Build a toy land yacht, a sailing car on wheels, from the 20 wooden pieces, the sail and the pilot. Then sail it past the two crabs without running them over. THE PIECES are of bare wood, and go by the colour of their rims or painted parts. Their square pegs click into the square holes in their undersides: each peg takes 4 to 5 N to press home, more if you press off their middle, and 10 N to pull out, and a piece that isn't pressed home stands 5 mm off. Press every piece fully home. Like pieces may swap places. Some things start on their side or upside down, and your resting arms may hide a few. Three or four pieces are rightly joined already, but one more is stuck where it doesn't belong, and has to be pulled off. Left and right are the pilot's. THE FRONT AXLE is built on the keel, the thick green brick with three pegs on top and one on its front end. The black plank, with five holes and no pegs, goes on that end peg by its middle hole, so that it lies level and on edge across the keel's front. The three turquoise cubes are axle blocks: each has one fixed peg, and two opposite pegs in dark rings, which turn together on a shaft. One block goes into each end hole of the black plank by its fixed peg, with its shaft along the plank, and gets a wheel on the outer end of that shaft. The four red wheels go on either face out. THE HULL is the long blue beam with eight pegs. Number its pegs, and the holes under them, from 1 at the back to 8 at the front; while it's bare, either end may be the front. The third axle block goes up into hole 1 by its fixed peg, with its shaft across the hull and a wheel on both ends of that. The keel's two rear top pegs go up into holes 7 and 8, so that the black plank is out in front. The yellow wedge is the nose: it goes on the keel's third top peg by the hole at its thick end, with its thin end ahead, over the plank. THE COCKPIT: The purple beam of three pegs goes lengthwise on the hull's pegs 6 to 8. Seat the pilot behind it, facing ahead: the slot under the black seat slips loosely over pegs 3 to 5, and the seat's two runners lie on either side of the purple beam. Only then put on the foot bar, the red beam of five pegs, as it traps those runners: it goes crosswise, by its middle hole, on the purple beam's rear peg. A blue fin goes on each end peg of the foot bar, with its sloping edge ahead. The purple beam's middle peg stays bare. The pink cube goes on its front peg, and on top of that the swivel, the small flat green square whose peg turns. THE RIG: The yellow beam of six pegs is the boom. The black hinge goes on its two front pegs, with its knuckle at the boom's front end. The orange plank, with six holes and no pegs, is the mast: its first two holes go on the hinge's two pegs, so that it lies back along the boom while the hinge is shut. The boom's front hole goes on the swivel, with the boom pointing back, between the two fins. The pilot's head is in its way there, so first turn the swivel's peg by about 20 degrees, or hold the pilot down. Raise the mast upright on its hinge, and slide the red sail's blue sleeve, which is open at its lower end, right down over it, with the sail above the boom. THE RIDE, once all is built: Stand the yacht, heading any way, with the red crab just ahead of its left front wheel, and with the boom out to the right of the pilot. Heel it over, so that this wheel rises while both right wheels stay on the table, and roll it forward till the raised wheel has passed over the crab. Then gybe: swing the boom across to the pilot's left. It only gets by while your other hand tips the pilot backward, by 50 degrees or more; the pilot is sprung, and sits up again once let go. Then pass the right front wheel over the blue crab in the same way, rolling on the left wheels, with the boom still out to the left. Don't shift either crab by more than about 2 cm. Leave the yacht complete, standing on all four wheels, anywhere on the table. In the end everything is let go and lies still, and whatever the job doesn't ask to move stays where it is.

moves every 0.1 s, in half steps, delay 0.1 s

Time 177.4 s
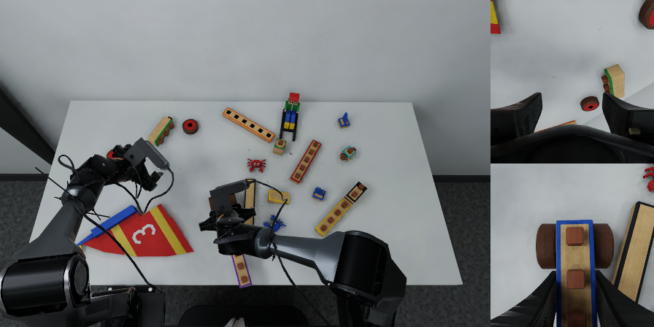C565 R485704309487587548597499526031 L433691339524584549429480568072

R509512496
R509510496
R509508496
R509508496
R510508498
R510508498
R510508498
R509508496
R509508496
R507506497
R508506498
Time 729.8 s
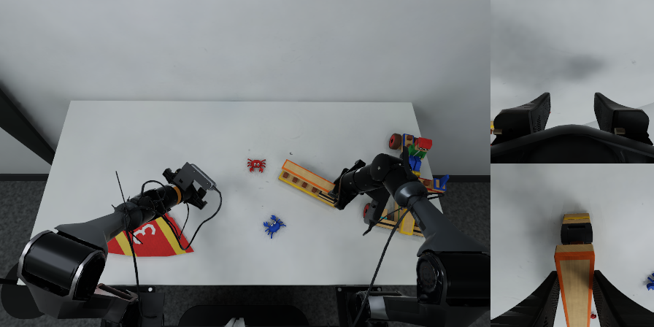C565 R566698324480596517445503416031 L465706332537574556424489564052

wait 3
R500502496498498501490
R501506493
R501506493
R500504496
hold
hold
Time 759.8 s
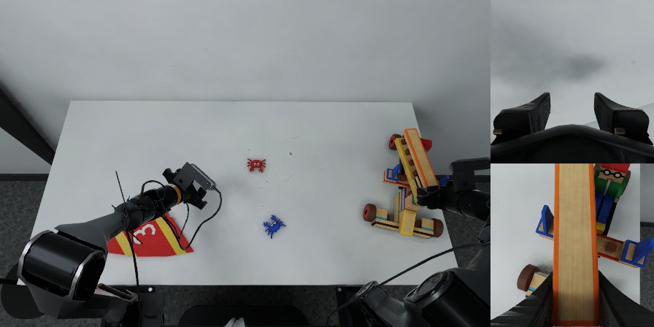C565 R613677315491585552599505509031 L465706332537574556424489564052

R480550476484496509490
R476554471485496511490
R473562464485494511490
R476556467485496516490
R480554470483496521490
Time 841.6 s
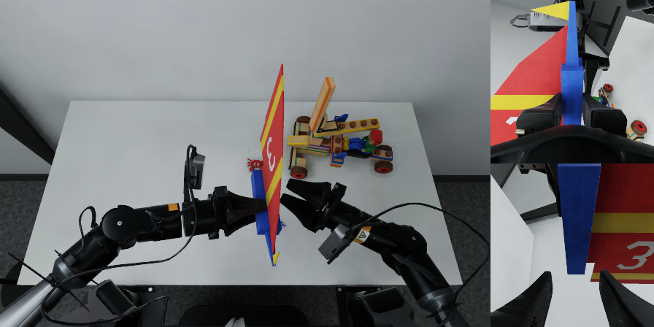C565 R521638296410498543514405526044 L504632287595521522486595472022

R498496501 L497492499
R498496501 L497494499
R498496501 L497494499
R500496500 L497494499
R500496500 L497494499
R501496502 L497494499
R498496501 L497494499
R497496499 L498496501
R498496501
R501496502
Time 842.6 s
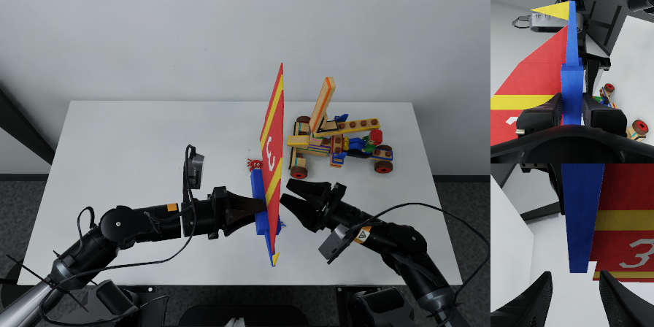C565 R521638296410498543514405526044 L504631287595520522486595473022

R501496502
R487498510497502503500
R479500516496502506500
R481500517
R481496517
R481494511
R481494511
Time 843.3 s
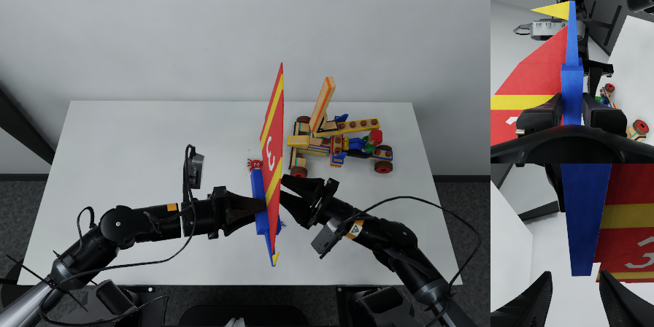C565 R517638299410497543517405528044 L504631287596520522486595473022

R483494510
R483494510
R484494509
R486494508
R488494508
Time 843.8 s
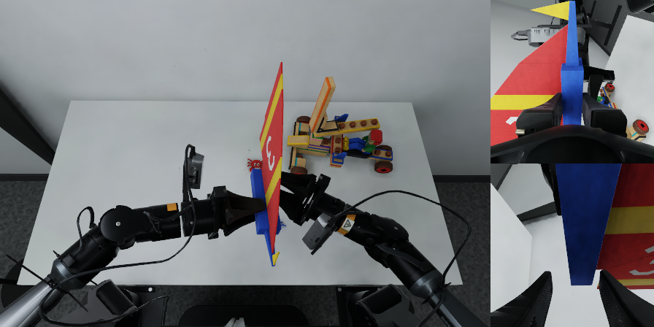C565 R514638301410497544517406528044 L504631287595520522486595473022

R494494505
R496496502
R498496501
R498496501
R498496501
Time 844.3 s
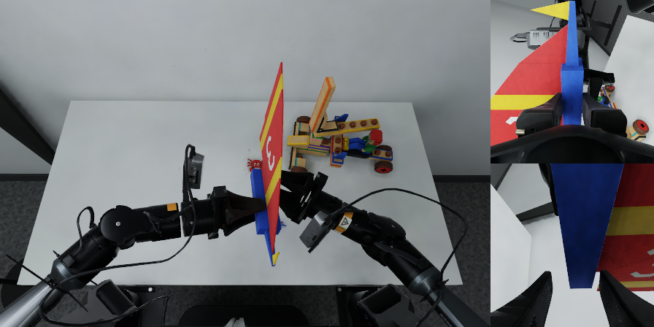C565 R513638301410497544517405528044 L504631287595520522486595473022

R498496501
R498496501500500500465
R498496501500500500465
R498496501501500502480
R497502499500498500488
R497502497500498500488
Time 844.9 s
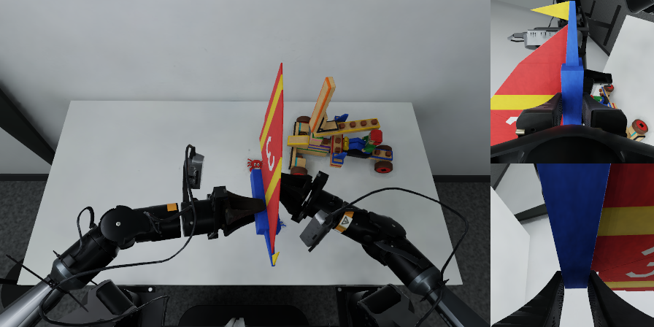C565 R513637302410496544517405527022 L504631287595521522486595473022

R497502497500498500488
R497502497
R497502497
R497502497
R496502495
R497502497
R497502497
R497502497
R496502495
R496502495
R496502495
R497502497
R497502497
R497502497
R497502497
R497502497
R497502497
R497502497
R497502497
R497502497
R497502497
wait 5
R499500498 L500500500500500500523
R499498498 L500502500500500500523
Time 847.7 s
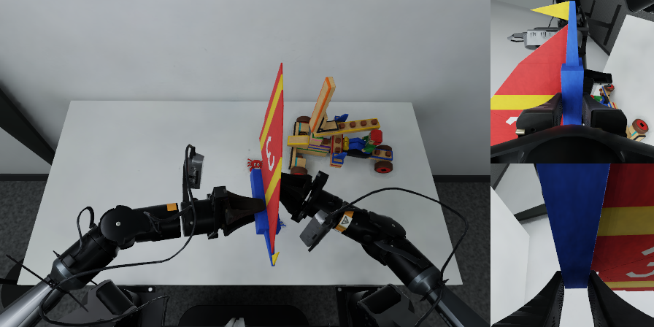C565 R513637302410496544517405527022 L504631287595520522486595474025

R499496498 L500504500498500501515
R501494497 L500512500
R501492497 L500512500
R502492499 L500514500
R502492499 L500514500
R502492499 L500514500
R502492499 L498514501
R502492499 L499514498
R502492499 L499514498
R502492499 L500514500
R502492499 L500514500
R502492499 L499514498
R502492499 L499514498
R502492499 L499514498
R503494501 L499514498
R503496501 L499514498
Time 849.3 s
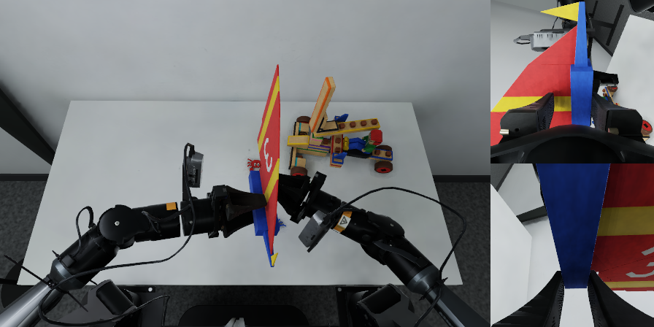C565 R513638301410497543516405528022 L504630288596519522487596474043

R503496501 L499514498
R501496502 L500514500
R502496504 L500512500
R502496504 L500512500
R503496501 L500512500
R503496501 L500512500
R503496501 L500512500
R502498504 L500510500
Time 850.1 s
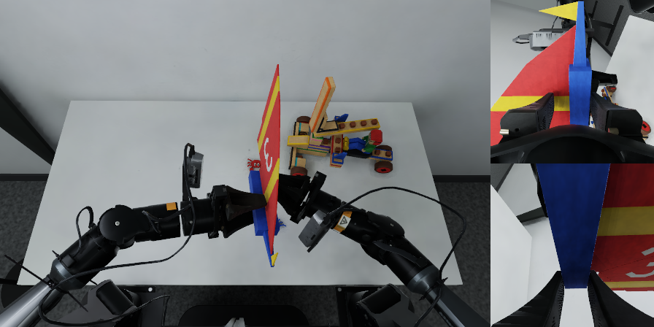C565 R512638301410497543517406528022 L504630288596519522487595473043

R502498504 L500506500
R503496501
R503496501
R503496501
R502498504
L486498498
R501498502 L472494495
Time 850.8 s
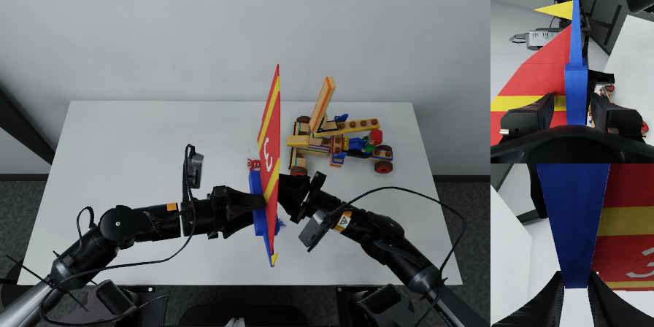C565 R512638301410497543517406529022 L504631288595520522486595473043

R509486529495512504490 L464490492
R518474558490522507490 L463486491501500497500
R526464581486530508490 L470484496502498495500
R531464587481534511490 L475482503501496493500
R532470580483532510490 L480482505500494491500
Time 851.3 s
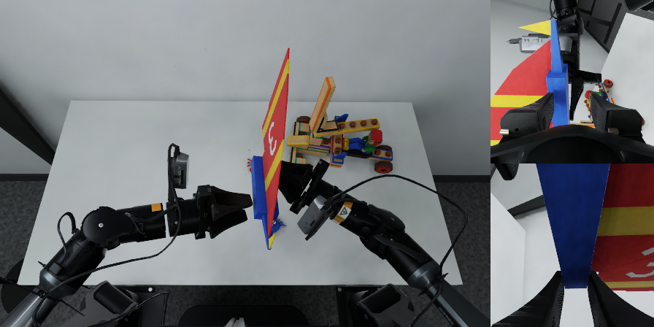C565 R514633308414496551522407530022 L498630288595520524487595473043

R537472580481534511490 L487482501501496493500
R542468582479536512490 L493486499
R539472570482530513490 L497490497
R541474571480532514490 L498490495
R547472573479534516490 L498490495
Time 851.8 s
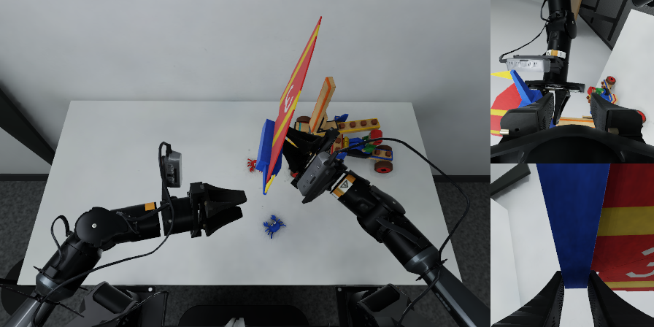C565 R518628323426499568535414536022 L496629289595519526489595472043

R540476559482528513490 L498490496
R545476561479530516490 L498490496
R550474565476532520490 L498490496
R558474570473536523490 L498490496
R560476569471538524490 L498490496
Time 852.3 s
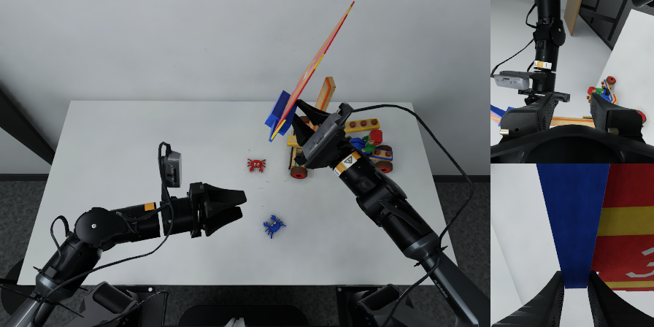C565 R524622336441502581551424540022 L496629289595519526489595472043

R561480562470538527490 L498490496
R560482559470536527490 L498492496
R558486550469536528490 L500494496
R556490545469534529490 L501496497
R555492539469534529490
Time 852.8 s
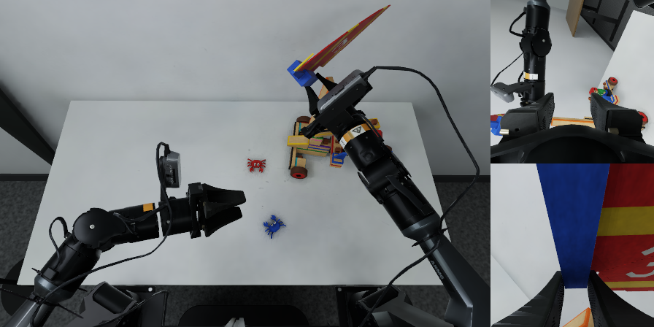C565 R533617348461512591572443539022 L495628288595517526490596472043

R553496535469532529490
R550498528469530529490
R546500523469530529490
R541504518468528530490
R540504515468528530490
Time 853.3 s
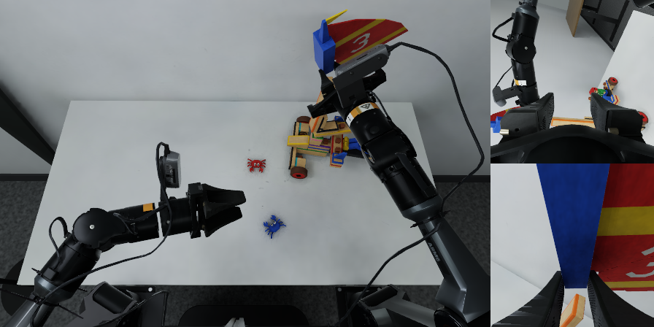C565 R540616355476525594589467532022 L495628288595517526490596472043

R535506508468526530490
R530508504468526530490
R526514499468524530490
R522518495468522530490
R517522494477516522490
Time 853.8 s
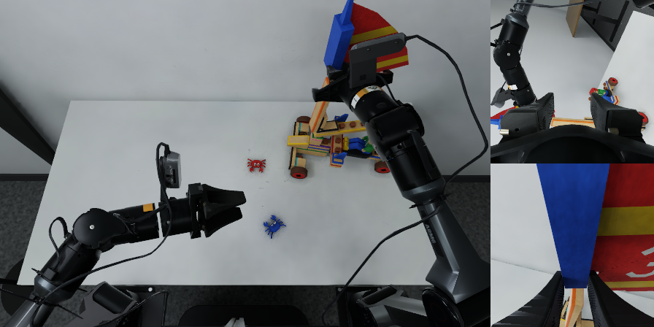C565 R544617357484542589598494521022 L495628288595517526490596473043

R514522496487510510490
R513520499495506504490
R511520499
R511518499
R511510499502502499490
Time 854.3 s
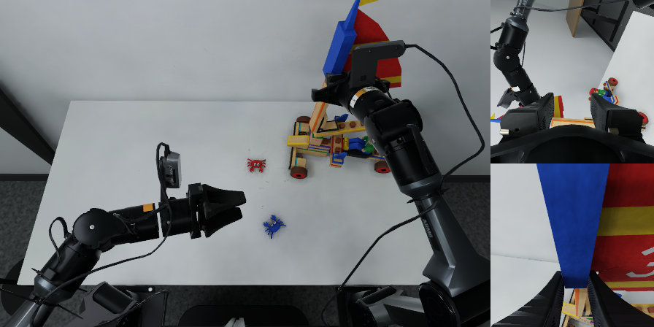C565 R545622357485550585599503515022 L495628288595517526490596473043

R513504499
R513496499
R513490499
R514484498506502499490
R514484498
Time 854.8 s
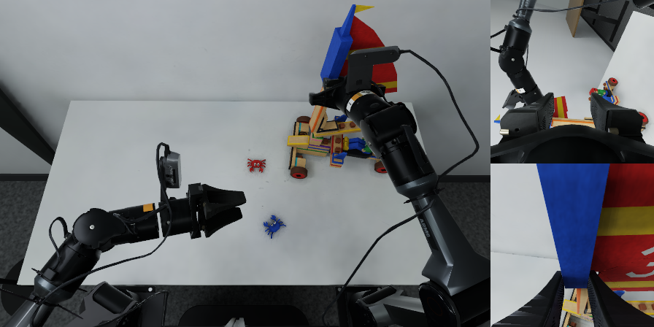C565 R544625357485551585599503515022 L495628288595517526490596473043

R514484498
R514484498
R514486496
R510488498
R508488498
R508488498
R508488498
R510488498
R508488498
R507490497
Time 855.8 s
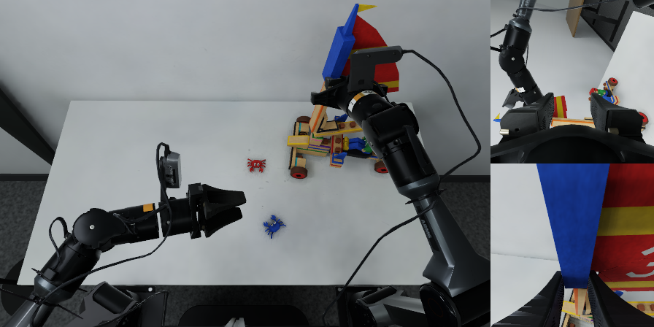C565 R545625357486551585599504515022 L495628288595517526490596473043

R505490498
R505490498
R505492498
R505492498
R505492498
R505492498
R506492499
R504494500
R504498500
R502498499
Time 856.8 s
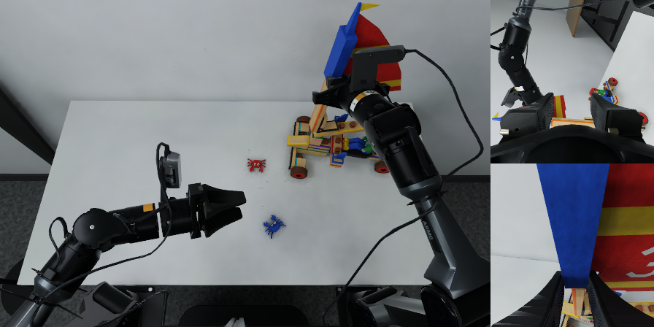C565 R546624357486549586599503514022 L495628288595517526490596472043

hold
R504502498
R504508498
R504512500
R504512500
R503508501
hold
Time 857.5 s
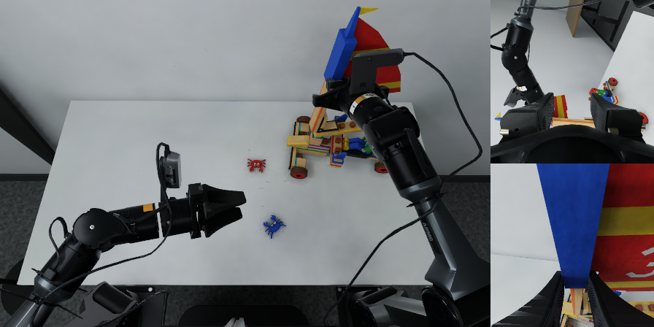C565 R546626356486550586599503515022 L495628288595517526490596472043

hold
hold
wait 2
R500502500500502500490
R498506501
R496510502
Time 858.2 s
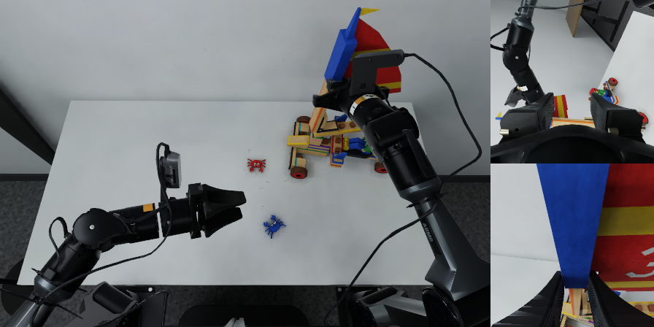C565 R547626357487549586599503514022 L495628288595517526490596472043

R494512501
R494516501
R496520500
R497520499
R497524499
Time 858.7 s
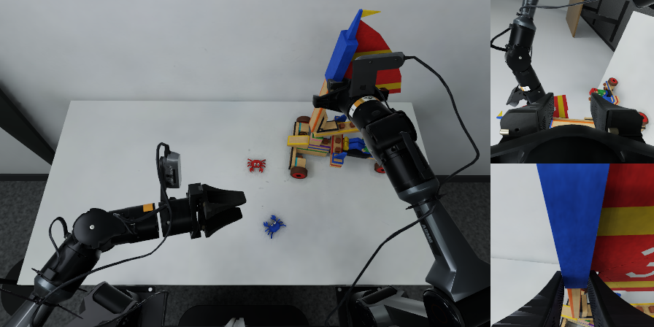C565 R547627357487547587599503513022 L495628288595517526490596472043

R496530500495500498490
R496534500493500499490
R497538499492502497490
R497544499492500497490
R497550499489500496490
